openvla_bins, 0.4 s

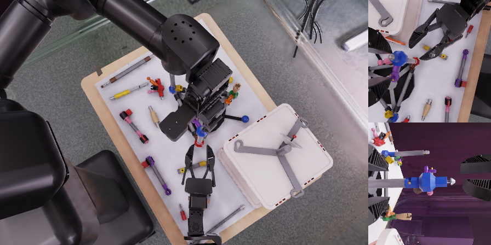R 51 80 955, 7 -96 26, 100 7 -1, 38. L 45 -4 834, -2 32 95, -71 -68 21, 37. Camera 1102, 0 -25 -97

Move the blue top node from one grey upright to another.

128 128 128 128 128 128 108 133 134 127 134 131 134 101
